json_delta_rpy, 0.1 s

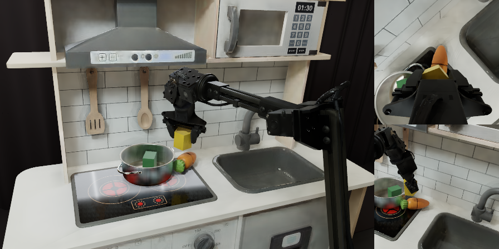R 409 53 98, 35 -26 -90, -70 -71 -7, 38. Camera -188 336 384, 84 -40 -37, -42 -91 4

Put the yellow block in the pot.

{"arm": {"position": {"x": -0.7, "y": 12.1, "z": 2.2}, "rotation": {"roll": 0.0, "pitch": 1.2, "yaw": 0.9}, "grip": 0.47}}
